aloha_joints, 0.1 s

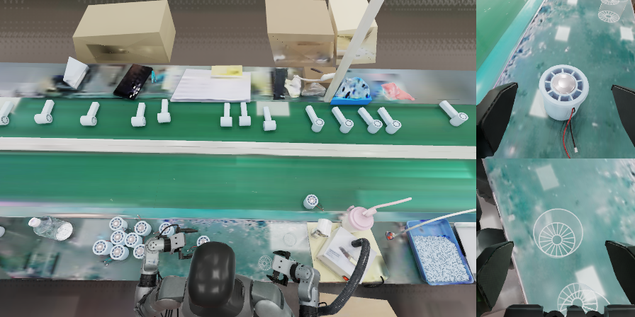R joints 32 -37 -31 -38 7 7 82, 103 -188 73, 21 64 -74, 95 -31 1, 82. L joints 8 37 19 -29 -15 17 -82, 166 120 81, 20 -88 -43, -97 -23 1, 82. Camera 28 -44 1109, 46 1 -89, 6 -100 1
[0.148, 0.652, 0.330, -0.507, -0.264, 0.296, -1.431, 1.00, 0.559, -0.652, -0.540, -0.663, 0.122, 0.130, 1.434, 1.00]

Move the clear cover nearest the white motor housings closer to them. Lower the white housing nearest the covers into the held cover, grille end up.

[0.149, 0.679, 0.214, -0.469, -0.270, 0.244, -1.331, 1.00, 0.550, -0.702, -0.388, -0.619, 0.086, 0.096, 1.303, 1.00]
